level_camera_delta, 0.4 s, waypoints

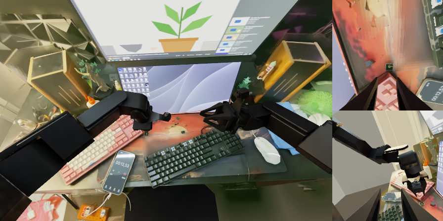R 121 411 223, -97 -21 -8, -15 37 92, 31. L -87 580 266, 5 100 0, -4 0 -100, 28. Base. Camera 655, -1 86 51, 100 1 0

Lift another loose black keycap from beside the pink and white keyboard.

R500500500500500500502 L500518493498501500502 B500500500
